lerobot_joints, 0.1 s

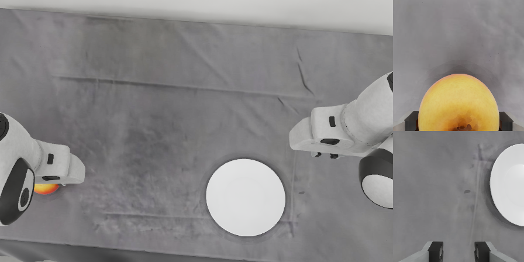R joints -92 46 73 -153 -66 143 -93, 379 -241 93, -1 20 -98, 4 98 19, 30. L joints 35 15 -8 -160 30 175 41, 338 368 44, 0 1 -100, 1 -100 -1, 66. Camera 60 38 951, 40 0 -92, -1 -100 0
{"right_j1.pos": -92.1, "right_j2.pos": 45.7, "right_j3.pos": 73.3, "right_j4.pos": -153.0, "right_j5.pos": -65.8, "right_j6.pos": 143.0, "right_j7.pos": -93.1, "right_grip.pos": 38, "left_j1.pos": 34.5, "left_j2.pos": 15.4, "left_j3.pos": -8.4, "left_j4.pos": -159.7, "left_j5.pos": 30.2, "left_j6.pos": 174.5, "left_j7.pos": 41.1, "left_grip.pos": 85}

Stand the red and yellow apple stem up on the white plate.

{"right_j1.pos": -92.1, "right_j2.pos": 45.7, "right_j3.pos": 73.3, "right_j4.pos": -153.0, "right_j5.pos": -65.8, "right_j6.pos": 143.0, "right_j7.pos": -93.1, "right_grip.pos": 40, "left_j1.pos": 34.3, "left_j2.pos": 17.3, "left_j3.pos": -8.0, "left_j4.pos": -158.7, "left_j5.pos": 30.6, "left_j6.pos": 175.2, "left_j7.pos": 41.0, "left_grip.pos": 77}
